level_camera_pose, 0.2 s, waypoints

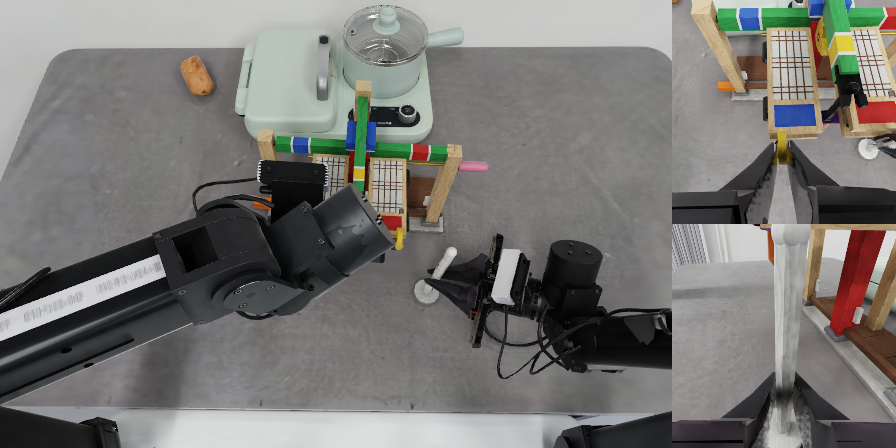R 147 635 262, -91 26 34, 35 -2 94, 12. L -32 480 253, 7 77 63, 100 -2 -10, 6. Camera 702, 0 87 49, 100 0 0
R537659316409526534535498594012 L492620313507577563600498490006

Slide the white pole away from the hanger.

R537659314409526533534500594000 L492620313507577563600498490000
